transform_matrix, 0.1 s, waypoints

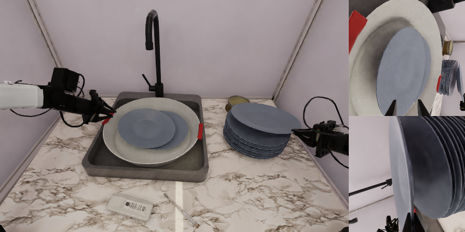R 331 -409 160, 79 44 -41, -41 -11 -90, 3. L 440 238 139, 46 -63 -62, 20 -61 77, 24. Camera -79 1 563, 77 -1 -64, 0 -100 2
right matrix: 0.445 -0.413 0.795 0.331 -0.890 -0.106 0.443 -0.409 -0.099 -0.905 -0.415 0.160; gripper: 0.003
left matrix: 0.864 0.197 0.463 0.440 0.478 -0.609 -0.633 0.238 0.157 0.768 -0.620 0.139; gripper: 0.024

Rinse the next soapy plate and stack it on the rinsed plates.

right matrix: 0.493 -0.294 0.819 0.344 -0.870 -0.159 0.466 -0.409 -0.007 -0.942 -0.334 0.121; gripper: 0.000
left matrix: 0.870 0.279 0.407 0.427 0.483 -0.649 -0.587 0.244 0.100 0.708 -0.699 0.108
